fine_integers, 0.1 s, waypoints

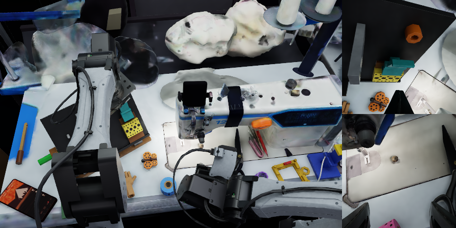R 213 -43 104, 78 -9 -62, -24 -96 -16, 59. L 409 191 195, 36 -7 -93, 55 -79 27, 0. Camera -95 109 820, 58 -7 -81, -13 -99 0
21320,-4270,10394,-27610,4443,-13517,5930,40875,19063,19540,27713,9224,4809,0

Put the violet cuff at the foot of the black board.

19854,-8420,9682,-28909,5441,-12619,5834,40848,18979,19497,27673,9333,4783,0
